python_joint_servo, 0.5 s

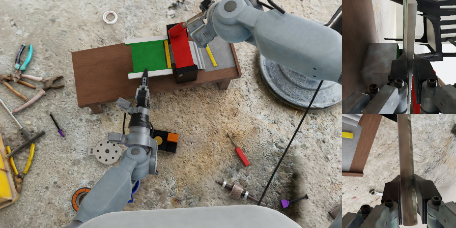R joints 16 55 -70 81 -19 -22 -43, 682 -128 325, 61 8 -79, 64 55 54, 15. L joints 61 -79 8 -64 -115 -23 34, 554 63 202, 99 -14 -1, 1 0 100, 6. Camera 104 7 1197, 29 -2 -96, -5 -100 0
right.servo_j([0.281, 0.966, -1.224, 1.419, -0.330, -0.389, -0.748])
right.gripper.move(0.015)
left.servo_j([1.059, -1.377, 0.147, -1.122, -1.999, -0.398, 0.588])
left.gripper.move(0.006)

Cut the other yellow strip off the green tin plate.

right.gripper.move(0.000)
left.servo_j([1.053, -1.441, 0.145, -1.070, -2.000, -0.457, 0.624])
left.gripper.move(0.000)
